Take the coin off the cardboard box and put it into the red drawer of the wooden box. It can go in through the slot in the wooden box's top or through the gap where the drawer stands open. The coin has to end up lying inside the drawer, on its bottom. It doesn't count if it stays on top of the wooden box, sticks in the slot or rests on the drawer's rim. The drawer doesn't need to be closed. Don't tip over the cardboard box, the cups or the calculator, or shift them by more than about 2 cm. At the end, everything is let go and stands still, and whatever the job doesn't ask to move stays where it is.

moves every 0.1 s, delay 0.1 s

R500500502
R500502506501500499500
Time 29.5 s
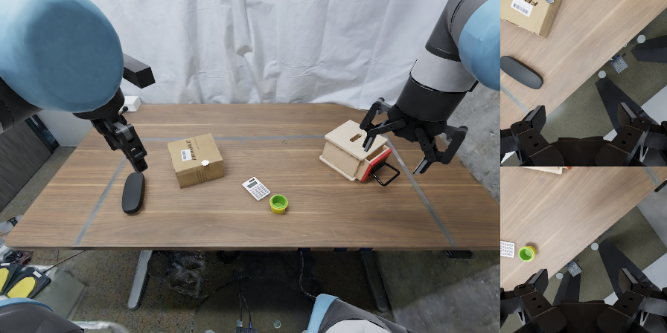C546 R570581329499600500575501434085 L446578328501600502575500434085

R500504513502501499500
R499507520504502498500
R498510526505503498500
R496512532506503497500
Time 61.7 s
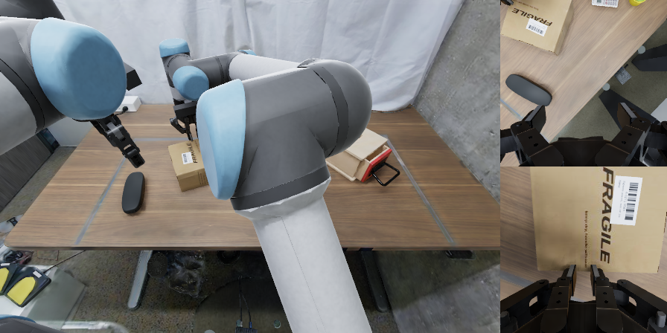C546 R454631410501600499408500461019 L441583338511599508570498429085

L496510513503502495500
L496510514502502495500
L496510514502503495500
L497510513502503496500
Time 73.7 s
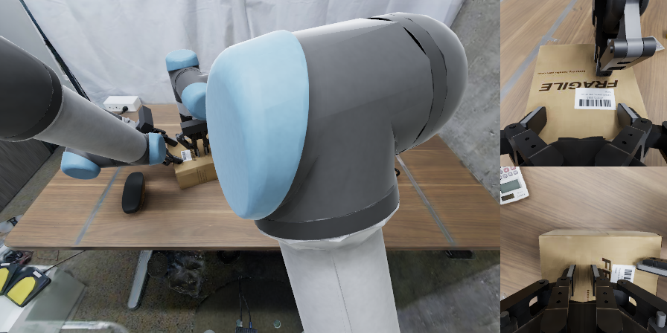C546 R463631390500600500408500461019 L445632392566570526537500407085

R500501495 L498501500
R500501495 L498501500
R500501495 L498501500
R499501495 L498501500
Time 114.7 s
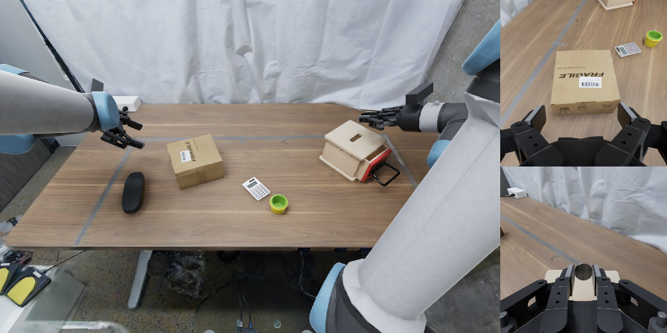C546 R592608406443545568577500564022 L425608384566571526537500407085

R500509500
R500509500
R500509500
R500508500
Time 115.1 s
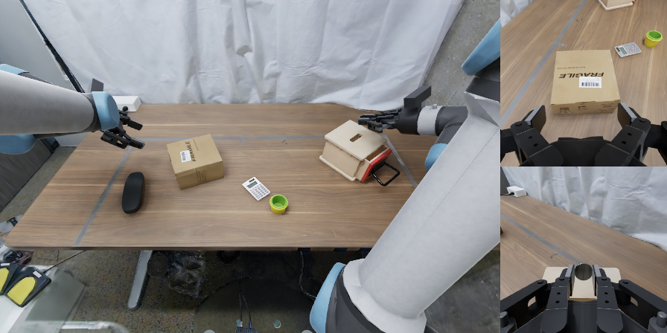C546 R592610406443545568577499564022 L425608384566571526537500407085

R500506500
R500505500
R500505500
R500506500
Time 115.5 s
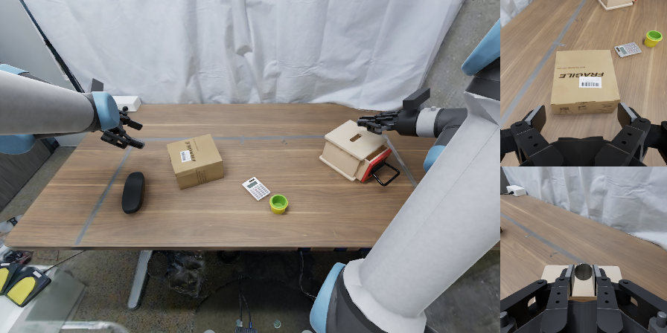C546 R592611406443545569577499564022 L425608384566571526537500407085

R500506500
R500506500
R500506500
R499506500
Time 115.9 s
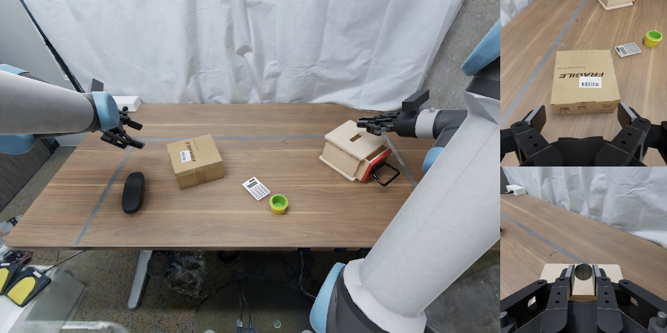C546 R592612406443545569577499564022 L425608384566571526537500407085

R499506500
R500505500
R500505500
R500505500
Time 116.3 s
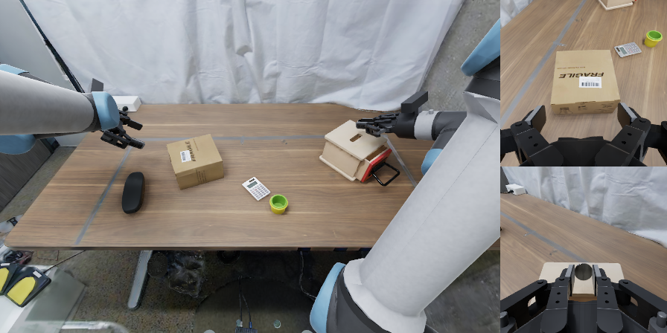C546 R592613406443545569577499564022 L425608384566571526537500407085

R500506500
R500506500
R500506500
R500504500
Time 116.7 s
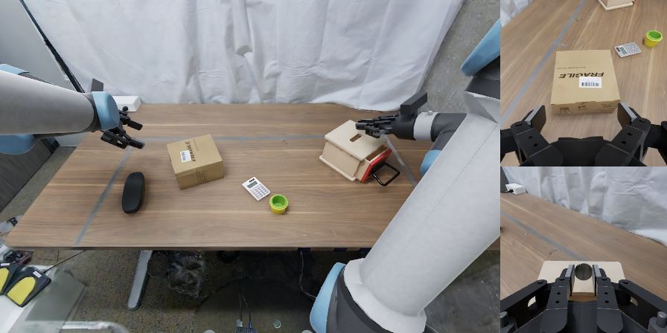C546 R592614406443545569577499564022 L425608384566571526537500407085

R500503500
R500503500
R500503500
hold
hold
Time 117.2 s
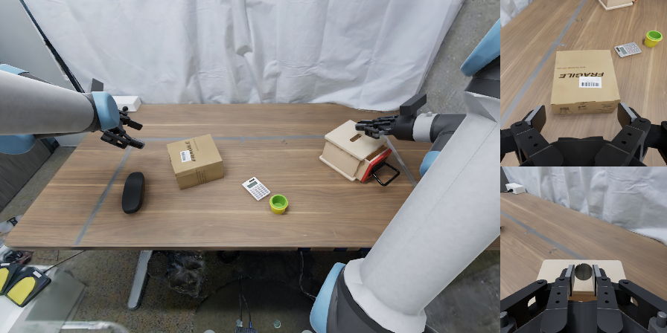C546 R592615406443545568577500564022 L425608384566571526537500407085

hold
R500503498
R500506497
R500508497
R501508498500501500490
R501507498
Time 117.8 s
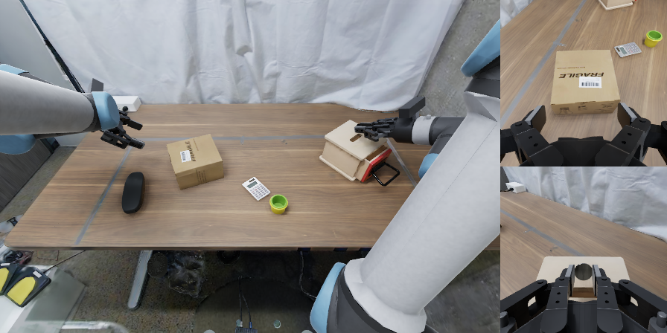C546 R592617405443545568577500564022 L425609384566571526537500407085

R502506497
R502505497
R502505498
R501504499500501500490
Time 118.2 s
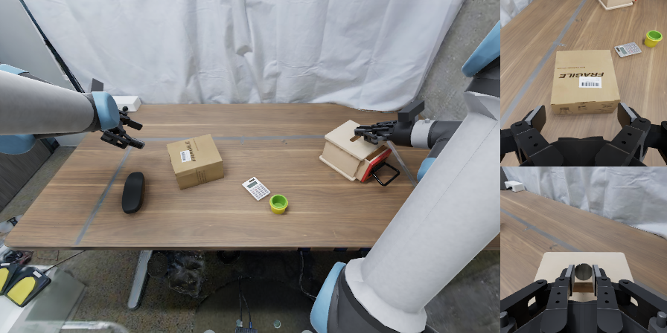C546 R592619404443545569577500564022 L425608384566571526537500407085

R501504499
R501503499
R501504499
R501503499
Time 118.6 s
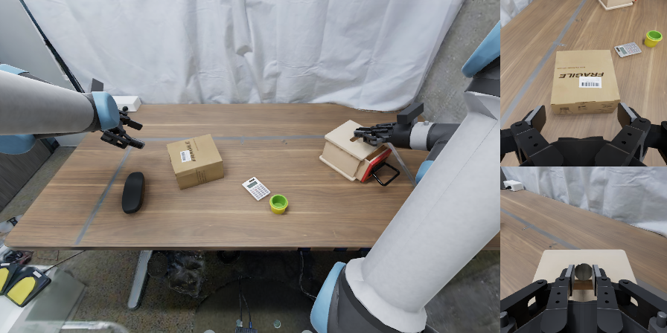C546 R592621404444545569577500563022 L425608384566571526537500407085

R501503499
R502503500
R502503500
R502503500
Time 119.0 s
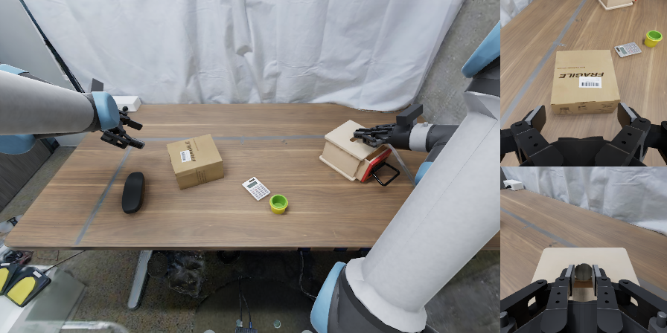C546 R592622404444545569578500563022 L425609384566571526537500407085

R501503500
R501503500
R501503500
R501502500
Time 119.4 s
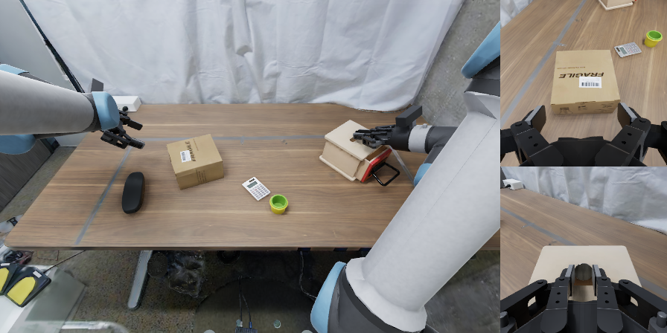C546 R592623404444545569578500563022 L425609384566571526537500407085

R501503500
hold
hold
hold
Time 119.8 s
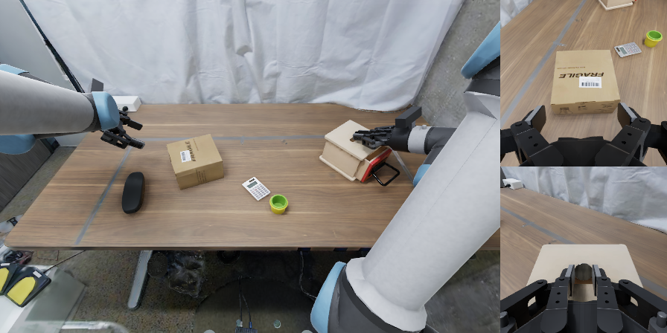C546 R592624404444545569578500563022 L425609384566571526537500407085

hold
R501500500500500500514
R501500500500500500508
R500500500500500500508
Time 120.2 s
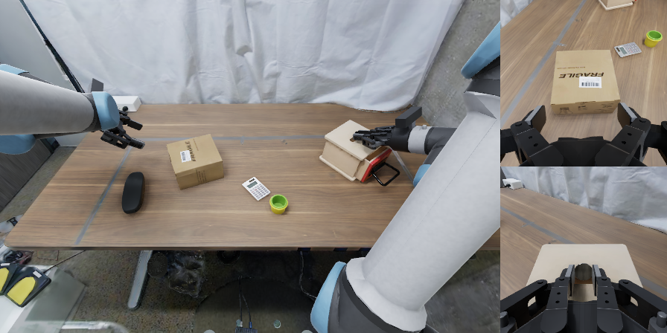C546 R592624404444545569578500563025 L425609384566571526537500407085

hold
hold
hold
hold
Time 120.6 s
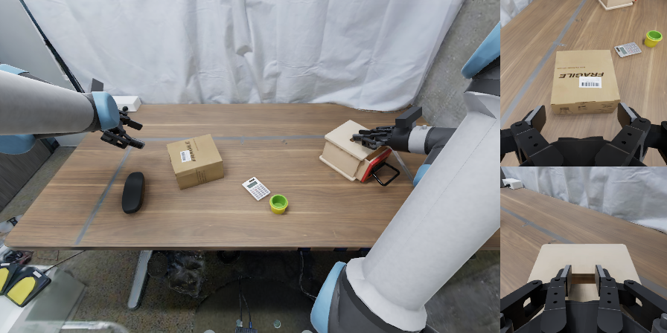C546 R592624404444545569578500563030 L425609384566571526537500407085

hold
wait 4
R500495500
R500490500
R500484500500500500540
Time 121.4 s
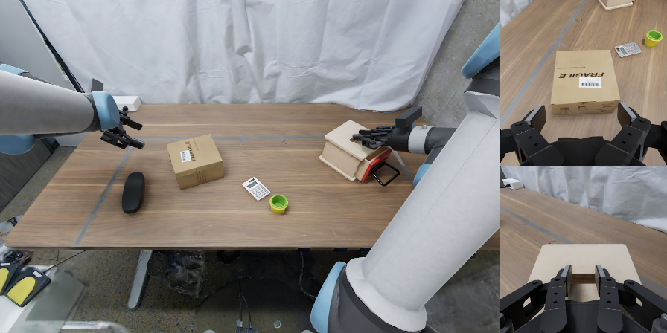C546 R592623404444545569578500563030 L425609384566571526537500407085

R500482501500500500540
R501480501500500500540
R501480501501500499540
R500480500501500499530
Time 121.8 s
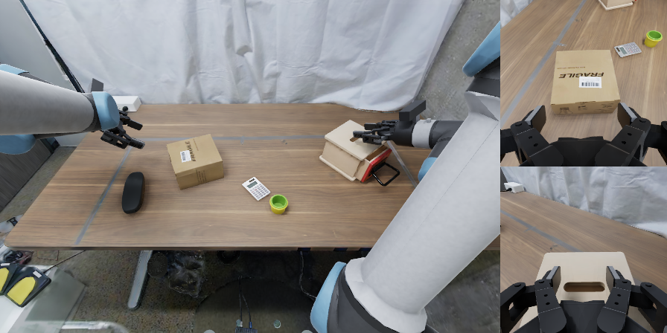C546 R592619404443546569578501563055 L425609384566571526537500407085

R500480500501500499518
R500484500500500500505
R501490500
R501495500
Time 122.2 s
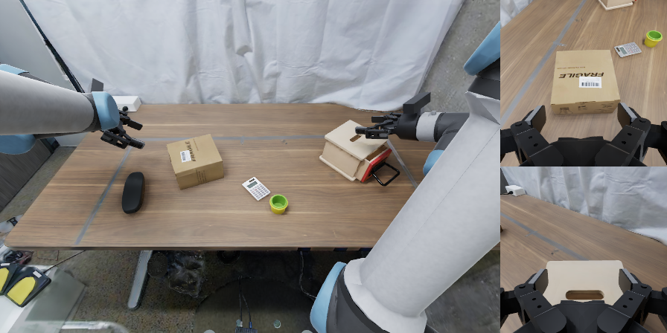C546 R592613404444546569578501563085 L425609384566571526537500407085

R501496501
R500496501
R500496501
R500497500
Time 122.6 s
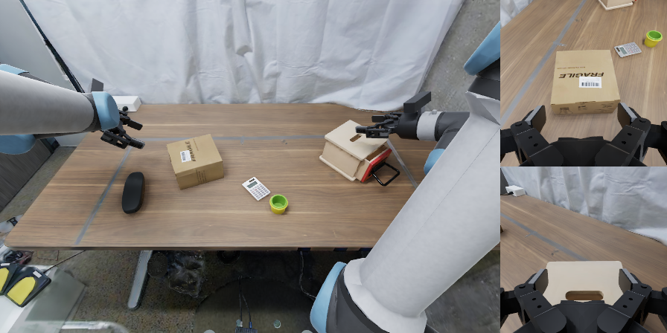C546 R593612404443546569578501563085 L425609384566571526537500407085

R500498500
hold
hold
hold
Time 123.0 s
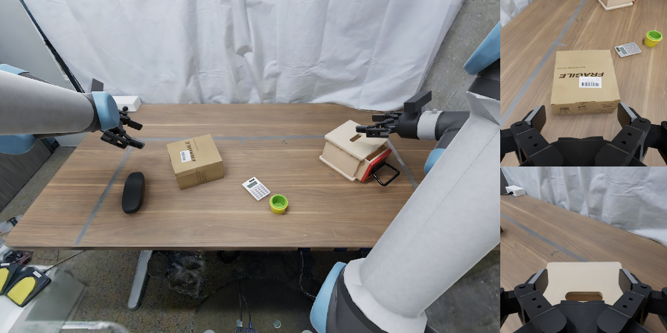C546 R593612404444545569578501563085 L425609384566571526537500407085

hold
hold
hold
hold
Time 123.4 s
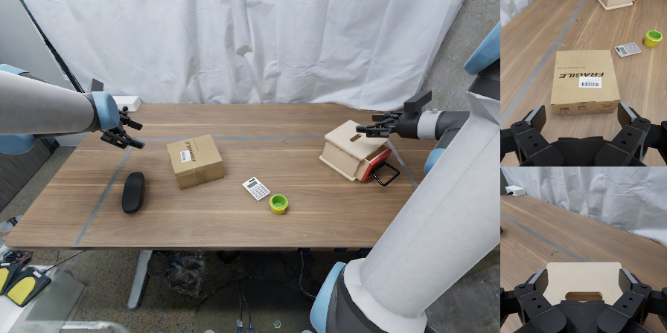C546 R593612404444545569578501563085 L425609384566571526537500407085

hold
hold
hold
hold
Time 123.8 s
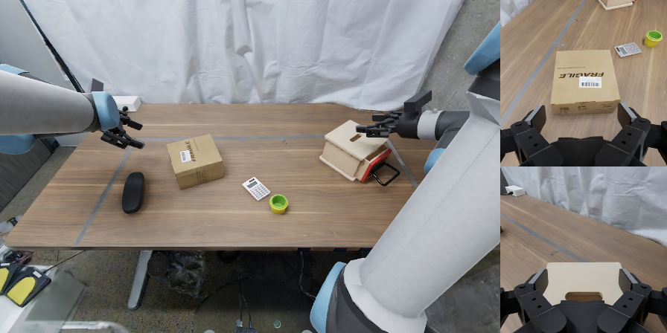C546 R593612404444545569578500563085 L425609384566571526537500407085

hold
hold
hold
hold
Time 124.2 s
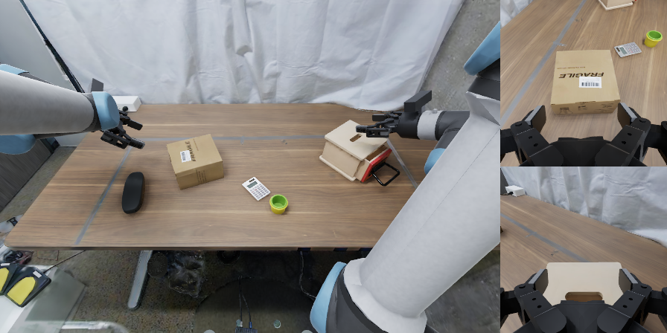C546 R593612404444545569578500563085 L425609384566571526537500407085

done
